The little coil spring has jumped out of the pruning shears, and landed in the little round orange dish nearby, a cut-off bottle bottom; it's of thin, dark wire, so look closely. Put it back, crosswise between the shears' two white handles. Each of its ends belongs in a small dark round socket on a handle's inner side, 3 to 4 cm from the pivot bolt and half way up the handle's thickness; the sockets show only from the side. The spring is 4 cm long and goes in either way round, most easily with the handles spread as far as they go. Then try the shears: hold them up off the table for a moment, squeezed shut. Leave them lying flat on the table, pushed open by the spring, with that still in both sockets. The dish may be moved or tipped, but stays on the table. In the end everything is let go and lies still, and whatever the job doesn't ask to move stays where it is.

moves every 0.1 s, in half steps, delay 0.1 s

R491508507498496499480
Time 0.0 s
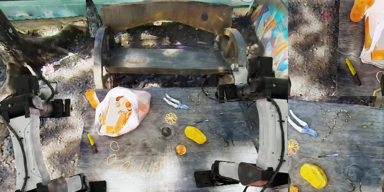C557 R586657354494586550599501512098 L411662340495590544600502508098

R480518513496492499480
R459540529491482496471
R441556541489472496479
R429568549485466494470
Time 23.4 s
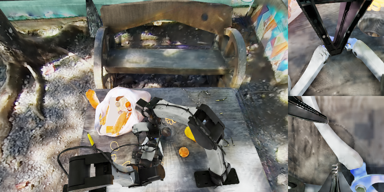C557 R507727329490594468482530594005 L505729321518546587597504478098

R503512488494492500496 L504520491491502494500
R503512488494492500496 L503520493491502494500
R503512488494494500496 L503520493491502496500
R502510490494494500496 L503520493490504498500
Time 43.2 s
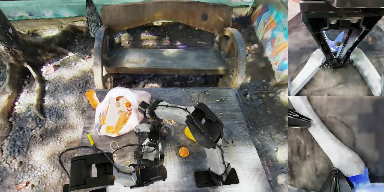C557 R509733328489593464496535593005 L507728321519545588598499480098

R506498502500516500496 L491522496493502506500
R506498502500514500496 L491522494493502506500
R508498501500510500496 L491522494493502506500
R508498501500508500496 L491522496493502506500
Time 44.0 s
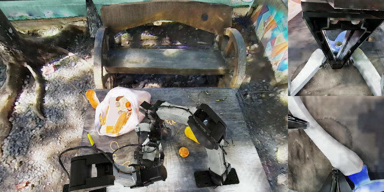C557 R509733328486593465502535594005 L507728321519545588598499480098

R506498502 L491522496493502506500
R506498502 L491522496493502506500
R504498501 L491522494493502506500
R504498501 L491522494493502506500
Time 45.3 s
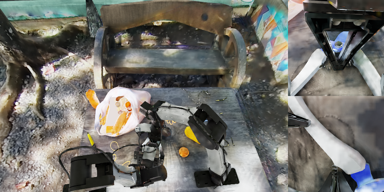C557 R509733327486592465503536593005 L507728321519545588598499480098

R500496504 L491522496493502506500
R500496504 L491522496493502506500
R500496504 L491522496493502506500
R500496504 L491522494493502506500
R499496504 L491522494493502506500
R499496504 L491522496493502506500
R499496504 L491522496493502506500
R499496504 L491522494493502506500
R499496504 L491522496493502506500
R497496503 L491522496493502506500
R497496503 L491522496493502506500
R497498503 L491522494493502506500
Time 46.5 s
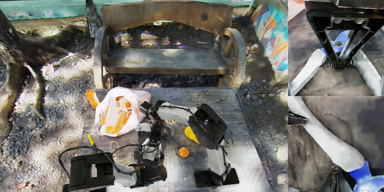C557 R510732327486593465504536593005 L507728321519545588598499480098

R497498501 L491522496493502506500
R497498501 L491522496493502506500
R496498499 L491522494493502506500
R497498497502500501496 L491522496493502506500
R500498500 L491522496493502506500
R502498501 L491522494493502506500
R504498500 L491522494493502506500
R504498500500502500496 L491522496493502506500
R506498500 L491522496493502506500
R507498498502504501496 L491522496493502506500
R509498499500506500496 L491522496493502506500
R512498498500508500496 L491522496493502506500
R512502496500508500496 L491522494493502506500
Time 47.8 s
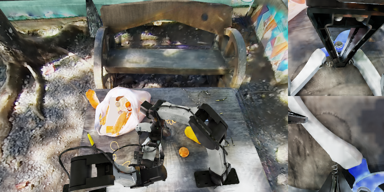C557 R510732328486593466506536593005 L507728321519545588598499480098

R512502496500508500496 L491522494491502505500
R512502496499506497496 L491522494491502505500
R512502496 L491522494491502505500
R512502496 L493522495491502505500
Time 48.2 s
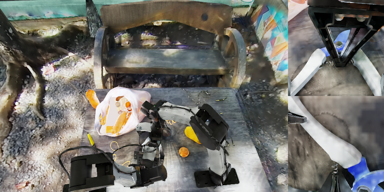C557 R510732328485593466507535593005 L507728321519545588598499480098

R512502496 L491522494491502505500
R510502497 L491520494491502505500
R510502497 L493522495491502505500
R507502498 L493522495491502505500
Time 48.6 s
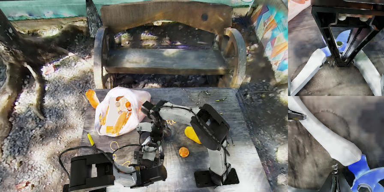C557 R511732328484593466508535593004 L507728321519545588598499480098

R505502498 L493520495492502503500
R505502498 L493522495491502505500
R505502498 L491522494491502505500
R505502498 L493522495491502505500
R504502500 L493520495491502505500
L493522495491502505500
L493520495491502505500
L493522495491502505500
R503502499500502500496 L493522495491502505500
R503502497 L493522495491502505500
R505502498501504498496 L493522495491502505500
R504502500 L493520495491502505500
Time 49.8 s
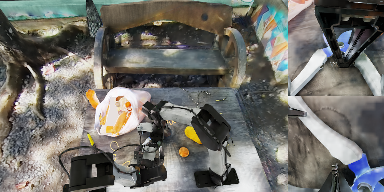C557 R511732327484593466509535593005 L507728321519545588598499480098

R504502500 L493522495491502505500
R504502501 L493520495492502503500
R504502501 L493522495492502503500
R504502501 L493522497491502505500
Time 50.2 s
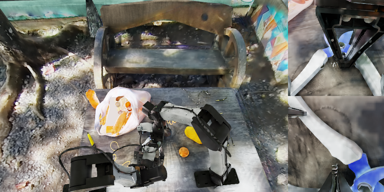C557 R511732327484593466511536593005 L507728321519544588598499480098

R504502501 L493522497491502505500
R504502501 L493522495491502505500
R504502501 L493522495491502505500
L493522495491502505500
R503502503 L493522495491502505500
R503502503 L493522495491502505500
R501502503 L493522495491502505500
R501502503 L493522495491502505500
R501502503 L493520495492502503500
R498502499502502501514 L493522495491502505500
R495500496501506503510 L493522497491502505500
R494500498502504501506 L493522497491502505500
R495504507 L493522495491502505500
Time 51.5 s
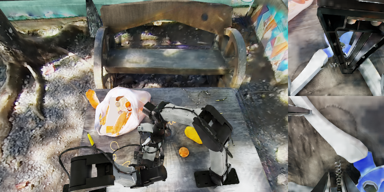C557 R512731326482592465512537592014 L507728321519544588598499480098

R495504507 L493520495491502505500
R496504505 L493522497491502505500
R494500509506500502500 L493520497492502503500
R496494511505500504500 L493522497491502505500
R496484516508500507500 L493522495491502505500
R496472520511500511500 L493522495491502505500
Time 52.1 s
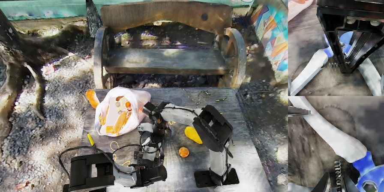C557 R512731326482592466513537592014 L507728321519544588598499480098

R506458522512500513500 L493520497492502503500
R512450518511498515500 L493520497492502503500
R538446496504494512500 L493522495491502505500
R553442469497490512500 L493522495491502505500
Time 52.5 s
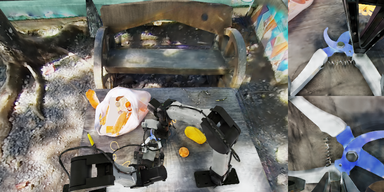C557 R518727330483595473518530594014 L507728321518544588598499480098

R571442457492488510500 L496508499497502503500
R575444456493488512500 L500494500500500500500
R580450450499486513500 L500488500497502501500
R582454444508486514500 L502482501496502500500
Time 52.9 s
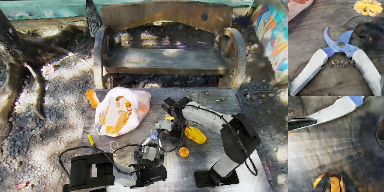C557 R537719323488595470520532593014 L507728321518545588598499480098

R584458439516486513500 L505476509474510505500
R588462436523488513500 L512468518454520508500
R568470447521488513500 L523464528434528510500
R547476463518486514500 L541460531423534510500
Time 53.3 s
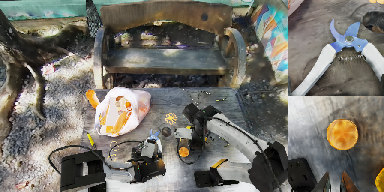C557 R557713312491597478521523595014 L502730322514562577597505478098

R511488483510486513500 L572442535419530498500
R488494493503486514500 L582438539419526494500
R475496499499488514500 L577448534433520491500
R470494499496490516500 L568462529445518491500
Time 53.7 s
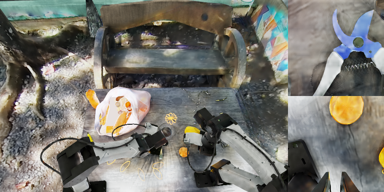C557 R564711308493599485519516597014 L503728326507590544596506472098

R468494498496492516500 L554464517470516488500
R468494498495492517500 L547462518491514484500
R468494498495494517500 L535460516503512486500
R473492498496496516500 L526460521506508490500
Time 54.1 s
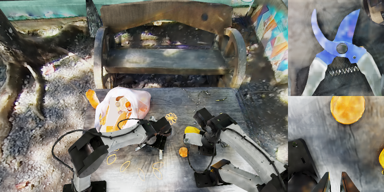C557 R564711308493598484517517597014 L508728327508598517595498468098

R477492499499498513500 L525458525510508491500
R482492502501500509500 L524458527510506491500
R488494504502500507500 L519466523509506493500
R492494503 L509478516506504496500
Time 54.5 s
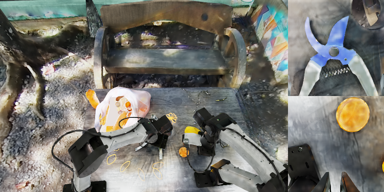C557 R562711308488598483515519597014 L510726328511598518594496467098

R496494505 L503486508
R499496504 L500488504
L501490503
L501490503
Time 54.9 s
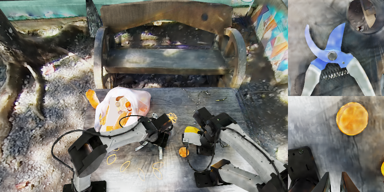C557 R561711308486598483514519597014 L511724329512597519593495464098

L501490503
L501492503
L502492501
L502494501
L500496500
hold
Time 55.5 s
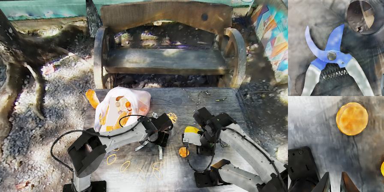C557 R561710308486598483514519597014 L511723330513597520593495464098

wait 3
L503514503499498504500
L505528509494496509500
L505544509493496512500
L502566505489496517500
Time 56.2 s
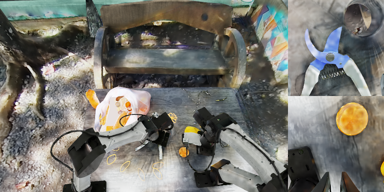C557 R561710308486598483514519597014 L513722331513597520593494464098

L495570496489496517500
L496560494490496513500
L496540494494496510500
L498532495495496507500
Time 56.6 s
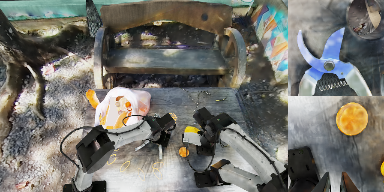C557 R561710308486598483514519597014 L513728331508598516594498465098

L498528495495498507500
L498528495495498507500
L498528495495498507500
L498528495495498507500
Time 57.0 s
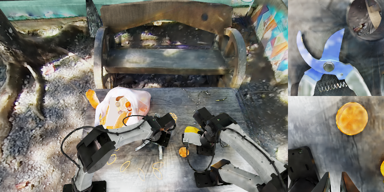C557 R561710308486598483514519597014 L513729331508598516594498465098

L496524494498498506500
L499514497
L499506497
L499506497
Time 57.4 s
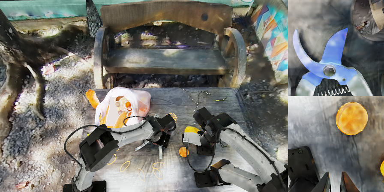C557 R561710308486598483514519597014 L512731330505599514594500466098

L498504499
L498504499
L498504499
L498504499
L498504499
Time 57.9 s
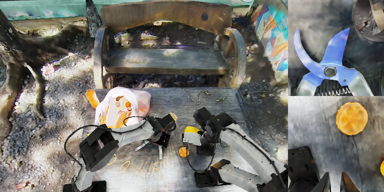C557 R561710308486598483514519597014 L512732331505599515594500467098

hold
L497504497
L497504497
L497504492497500501492
L494502489497500501492
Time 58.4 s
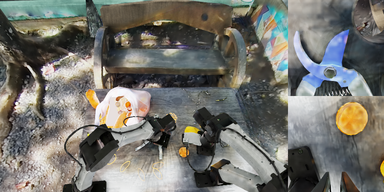C557 R561710308486598483514519597014 L512732331505599515594500467096

L494502487497500501487
L497500486500500500491
L499494491500500500487
L498494493500500500490
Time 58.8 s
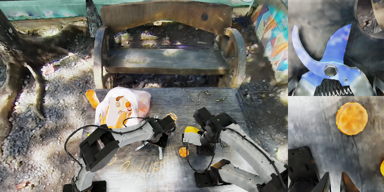C557 R561710308486598483514519597014 L512733330504599515594501467080

L498494495498500499485
L496494494498500499489
L498494495500500500483
L497494497500500500488
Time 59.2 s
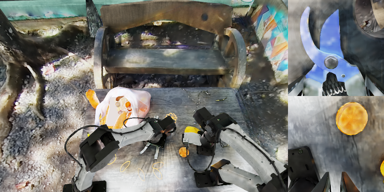C557 R561710308486598483514519597014 L512733329504599515594501467061

L497494497500500500480
L496494499500500500485
L496494500500500500460
L497494501501500498460
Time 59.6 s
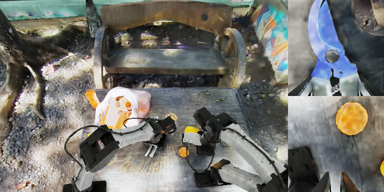C557 R561710308486598483514519597014 L512733329504599514594501467046

L499494502501500498460
L500494500
L502494501
L504486501
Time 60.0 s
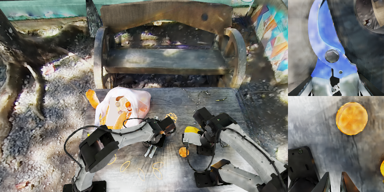C557 R561710308486598483514519597014 L511733328504599514594501467046

L504478501
L506460502
L512440507
L521424513506502491490
L531414521508502486490
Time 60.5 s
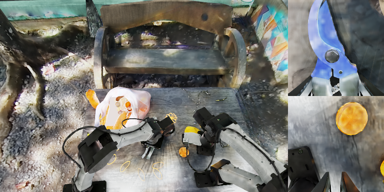C557 R561710308486598483514519597014 L508730326499599511594505467046

L531422521508500486490
L528436517507502488490
L526456515506502490490
L525466514506502490490
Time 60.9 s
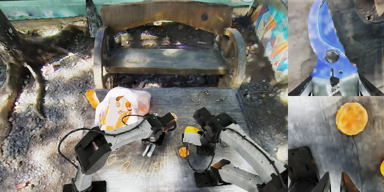C557 R561710308486598483514519597014 L509723327501599512594503467046

L523470513506502491490
L523470513506502491490
L524470516506502490490
L524472516506500490490
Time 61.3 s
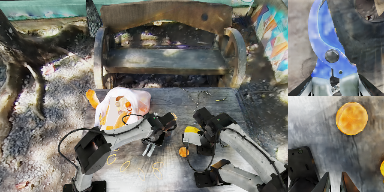C557 R561710308486598483514519597014 L509722327501599512594503467046

L517478511505500493490
L510486506
L506492502
hold
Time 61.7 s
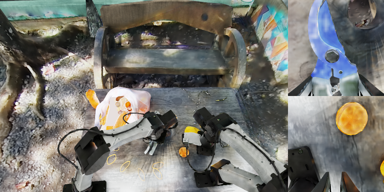C557 R561710308486598483514519597014 L512719329504599514594501467046

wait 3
L500512500
L499526502
L498546499
L493568495
L483582489495500507490
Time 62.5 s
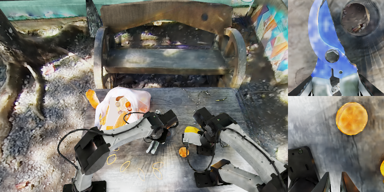C557 R561710308486598483514519597014 L514720330508598517594498467046

L481584488494500509490
L479576487492500510490
L479570487491500512490
L480564486490502513490
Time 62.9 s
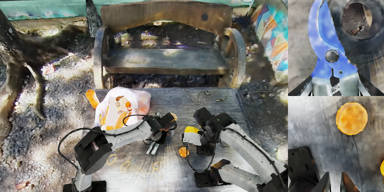C557 R561710308486598483514519597014 L514724330510598518594497467046

L480560486490502513490
L480556486491500512490
L480554486491500512490
L480554486491500512490
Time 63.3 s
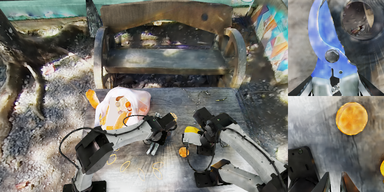C557 R561710308486598483514519597014 L514726330509598518594497467046

L484544487494500510490
L492524493496500505514
L499506497
L502500501500500500506
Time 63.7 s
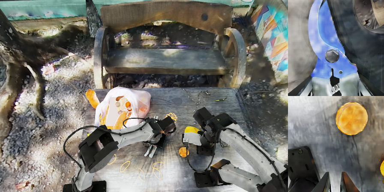C557 R561710308486598483514519597014 L512732328504599514594501467047

L501500498500500500495
L500500500500500500504
L500500500500500500506
L500500500500500500510
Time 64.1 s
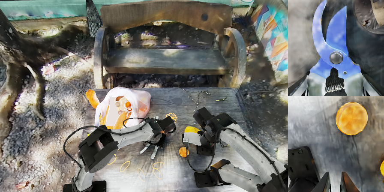C557 R561710308486598483514519597014 L512732329504599514594501467057

L500500500500500500507
hold
hold
hold
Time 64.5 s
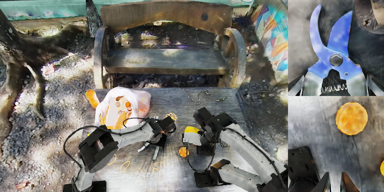C557 R561710308486598483514519597014 L512732329504599514594501467067

hold
L500500500500500500511
L500500500500500500511
L500500500500500500522
